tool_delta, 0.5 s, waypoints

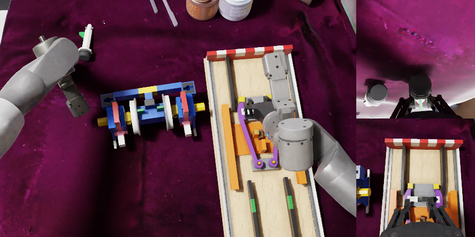R 180 986 367, -9 79 60, 99 0 16, 29. L -305 1090 503, -21 91 36, -86 -1 -50, 18. Camera 1113, 0 95 32, 100 0 0

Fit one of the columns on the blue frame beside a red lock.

R500500500500500500501 L493447366516547454482
